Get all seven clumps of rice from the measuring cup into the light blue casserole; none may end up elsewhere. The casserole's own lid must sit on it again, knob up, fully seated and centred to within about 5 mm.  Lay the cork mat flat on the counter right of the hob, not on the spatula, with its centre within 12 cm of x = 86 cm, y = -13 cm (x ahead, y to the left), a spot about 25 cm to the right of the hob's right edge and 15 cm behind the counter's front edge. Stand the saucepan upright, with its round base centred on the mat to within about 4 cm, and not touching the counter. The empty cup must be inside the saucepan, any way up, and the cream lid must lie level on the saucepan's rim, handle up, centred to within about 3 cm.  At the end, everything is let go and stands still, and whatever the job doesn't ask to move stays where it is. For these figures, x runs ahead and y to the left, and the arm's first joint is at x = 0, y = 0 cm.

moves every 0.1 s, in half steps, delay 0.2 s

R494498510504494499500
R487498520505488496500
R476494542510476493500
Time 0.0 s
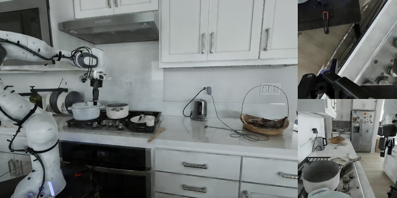C509 R410544486481598506461487591087e343482391

R467492559516466491500
R452490582522454490500
R444488597525446487500
R435486609529438486500
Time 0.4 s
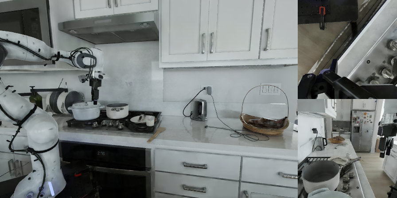C509 R405543494485598510446483582087e345482390

R431486619531432485500
R428484624533428485500
R429482626533426483500
R429480627533426483500
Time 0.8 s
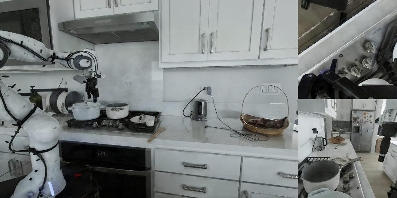C509 R395541511489597522421478557087e349480389

R428480630533426483500
R428480630533426485500
R427480632533426485500
R427480632533426485500
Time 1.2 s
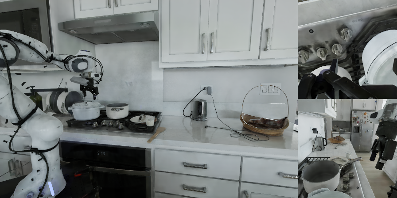C509 R384539529488593534404481521087e355478392

R427480634533426485500
R429480627531428485500
R434480622529432486500
R443482607525442487500
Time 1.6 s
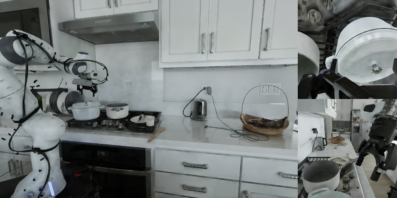C509 R374537544484589542402488487087e361475399

R451484594522450490500
R463486575517462493500
R471486560513470496500
R482488540510480497500
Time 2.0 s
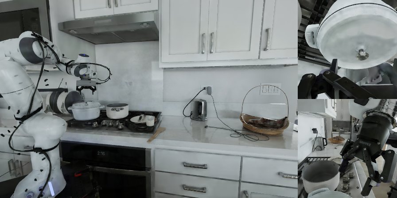C509 R367536557478586547408497461087e366473407

R489488526506488500500
R492490517504492501500
R493490512504496501500
R494492510
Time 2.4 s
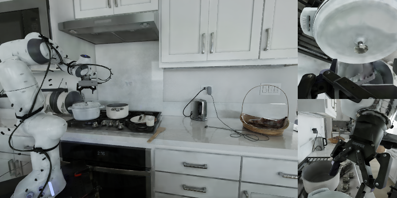C509 R365535561476585547411499455087e368472411

R494492510
R496494507
R498496507
R499498504
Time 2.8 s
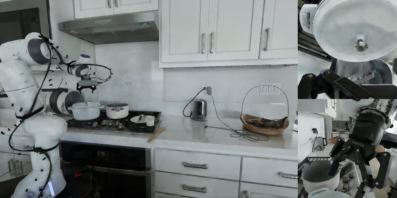C509 R365534562475584548411500454087e368472412

hold
hold
hold
hold
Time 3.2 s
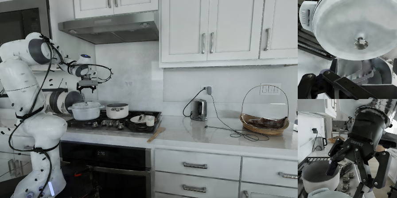C509 R365534562475584548411500454087e368472412

R494518508500500500490
R486536516500500500490
R475562530500500500478
R467582538500500500486
R467588538498500501482
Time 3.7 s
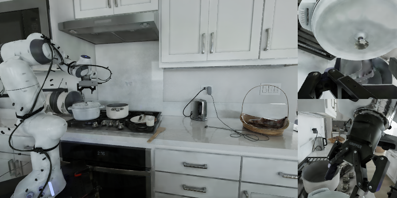C509 R363537564475584549411500454074e369472415

R471584537498500501491
R477570531498502501492
R484558525
R487546520
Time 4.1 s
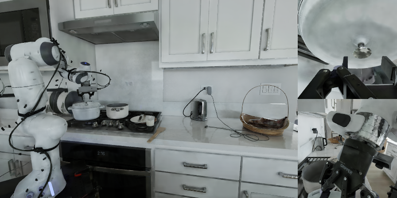C509 R358549570474584548412499453055e371473423

R488538518
R492524510
R495512505
hold
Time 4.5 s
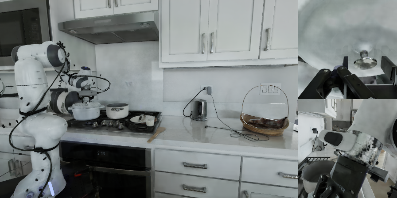C509 R356556574473583548412499453055e373473428

hold
hold
hold
hold
hold
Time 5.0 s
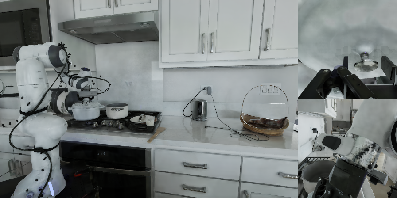C509 R356556574473583548412499453055e373474429

R504500499499502498460
R504500499499500498460
R504500499500500500460
R504500499500500500460
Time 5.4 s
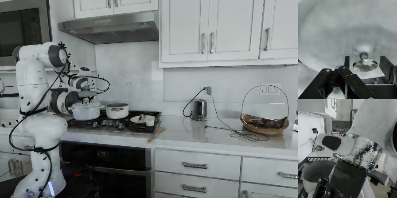C509 R356556574475584548411500454042e373474429

R497500497500500500466
R497500497500500500466
R497500497500500500466
R497500497
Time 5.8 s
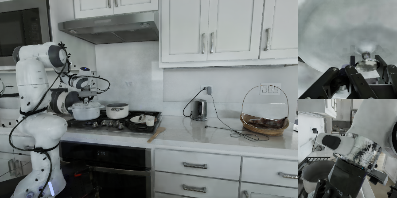C509 R357556574475584549411500454034e373474429

R497500497
R497500497
R497500497
R497486497
R497474497
R497452497
R497432497
R497422497
R498412499
R500416500
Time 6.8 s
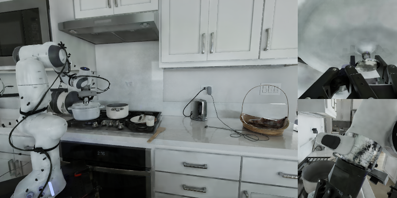C509 R356555574475585547411499454034e373474428

R503420503
R507424509508502500490
R510428512508502500490
R512430513508502500490
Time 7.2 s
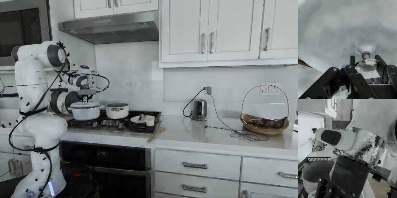C509 R355554572474586545412498453034e372473427

R512430513508502500490
R511436511508502500490
R508452508
R505478503
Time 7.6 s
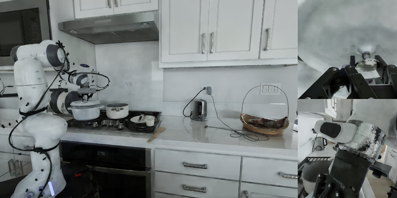C509 R356548573475584547411499454034e372473426

hold
R502512499
R501514502
R501512502
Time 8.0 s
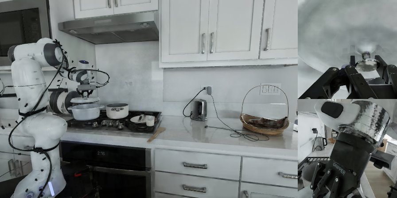C509 R356543573475584548411500454034e371473425

R499510504
R497508505
R497504505
R497500505
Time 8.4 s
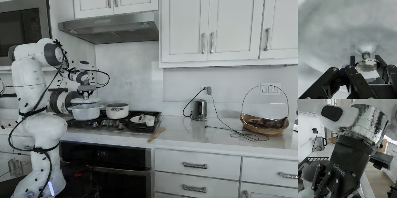C509 R357545573475584548411499454034e372473425

R497498505
R499496504
R501496504
R501498504
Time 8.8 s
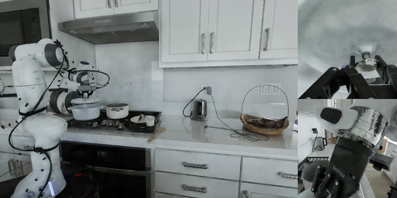C509 R356545573475584548411499454034e372473425

hold
hold
hold
R519494495
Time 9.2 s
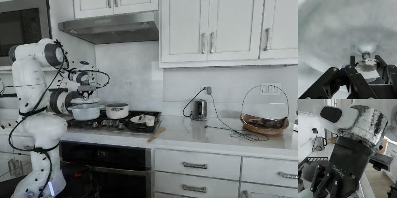C509 R357545574475584548411500454034e372473425

R538486487
R578472474
R609460459500502500490
R644458442499510502490
R663458428499520502490
R673470419499528502490
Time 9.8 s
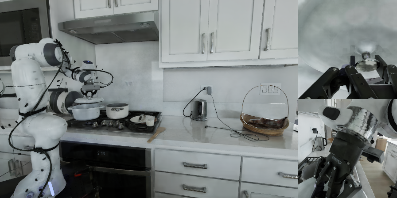C509 R375541572478584550409501458034e373473422

R673484413499534502490
R668494410499536504490
R666500410497538505490
R665500415497540505490
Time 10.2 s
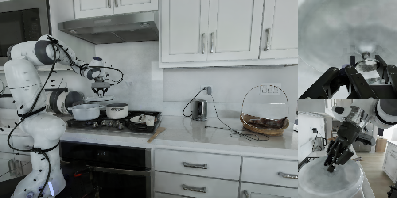C509 R401538564487584553404502473034e373472417

R666498419499542502490
R667496423499544502490
R668496424499544502490
R669496428501546502490
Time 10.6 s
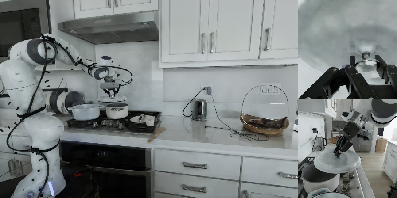C509 R429539554497584555400500494034e374472415

R670496432501546502490
R674500437501546502490
R676502445499544502490
R681506450499542502490
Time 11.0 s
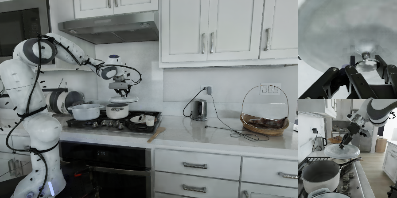C509 R459539540511583554402500520034e377472415

R685510455499542502490
R688516458501540502490
R688522460501538502490
R689528462501536502490
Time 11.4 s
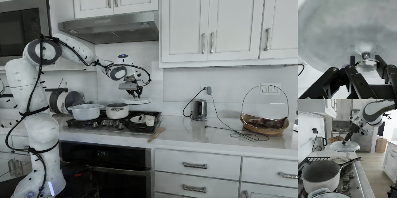C509 R487540530522584550408500540034e384473420

R689534462501534502490
R689538462501534502490
R691542462501532502490
R691546462501532502490
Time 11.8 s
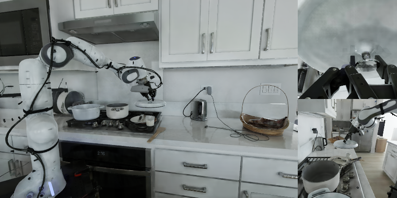C509 R514546521531584545417500556034e396477427

R691548464501530502490
R682562468501528502490
R672574471501524502490
R648596480501518502490
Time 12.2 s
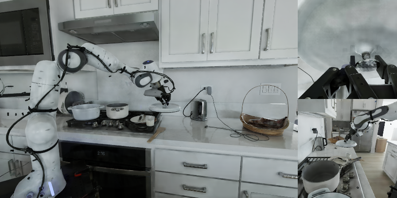C509 R540554513537584540427501568034e411484434

R627612486502514501490
R600624493502510501490
R581632498505506503490
R563628503505502503490
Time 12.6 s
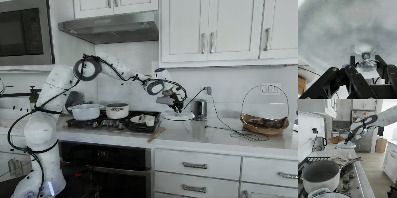C509 R558570507541584535432503574034e424495440

R553620504507498502490
R539596506507496502490
R527576507507496502490
R517554508506496500490
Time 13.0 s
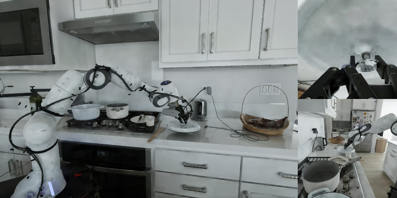C509 R565589506541585534433502575034e432504443

R509540510506496500490
R503524510507496502490
R498516509507496502490
R497516505505496503490
